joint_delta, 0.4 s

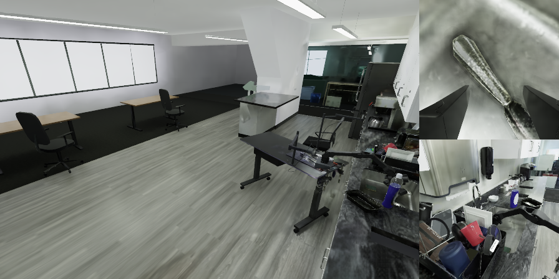R joints -7 164 132 -34 -23 -41, 607 -11 41, 42 34 -84, 63 -78 -1, 54. Camera 208 -2235 1180, -56 73 -38, 79 61 0

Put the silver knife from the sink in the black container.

R501515513505496504501
